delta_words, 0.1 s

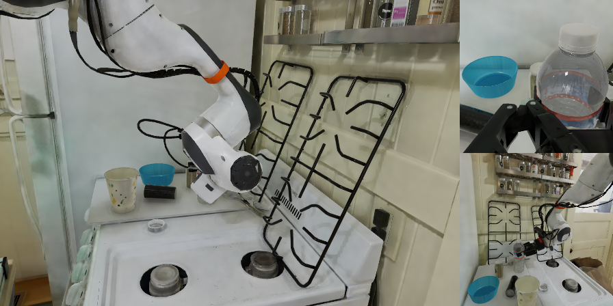R -50 329 866, -28 30 91, 96 0 29, 56. Camera 460, 2 32 95, 100 -5 0

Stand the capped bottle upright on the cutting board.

R right 1 down 1 away 2 open 31
